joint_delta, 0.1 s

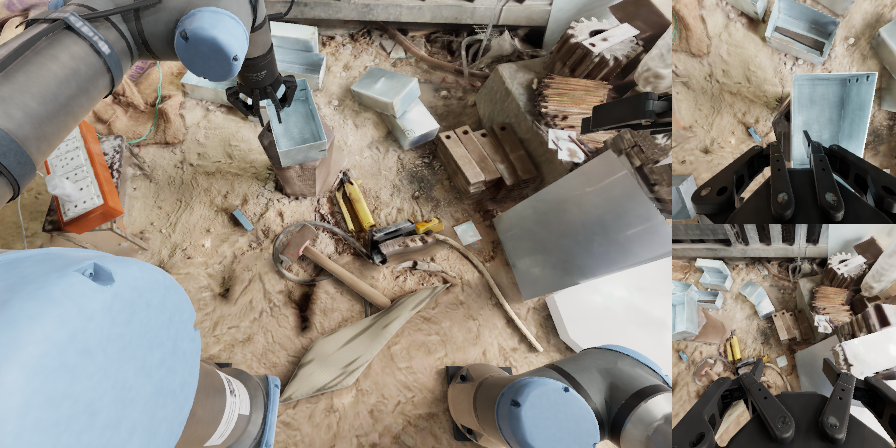R joints -73 -53 -113 -75 82 15, 372 -365 429, 49 1 -87, 0 -100 -1, 87. L joints -92 -101 -94 -75 90 -19, 554 157 236, 1 0 -100, 29 -96 0, 33. Camera 85 9 754, 40 0 -92, 1 -100 0

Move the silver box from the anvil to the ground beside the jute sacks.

L500498495505500500501
